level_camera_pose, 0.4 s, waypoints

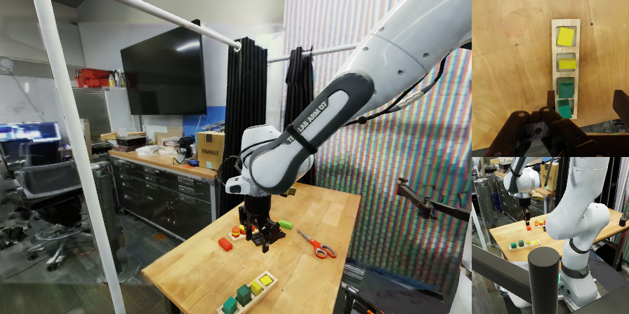R 58 381 487, 0 100 0, 63 0 -78, 61. Camera 563, 0 23 97, 100 1 0
R514595372500600500563500422061

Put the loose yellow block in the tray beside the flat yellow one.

done
